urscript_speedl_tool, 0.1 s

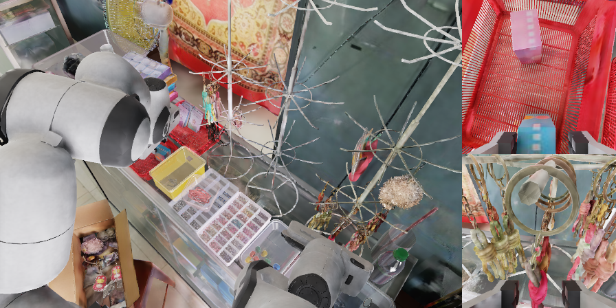R 247 732 307, 42 67 61, 83 -1 -56, 35. L -246 817 690, -13 99 7, 49 0 87, 42. Camera 888, 0 78 62, 100 0 0

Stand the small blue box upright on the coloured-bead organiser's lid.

speedl(in_tool([0.000, 0.000, 0.000, 0.00, 0.00, 0.00]), a=5) # right
rq_move(141) # right
speedl(in_tool([0.000, 0.000, 0.000, 0.00, 0.00, 0.00]), a=5) # left
rq_move(118) # left
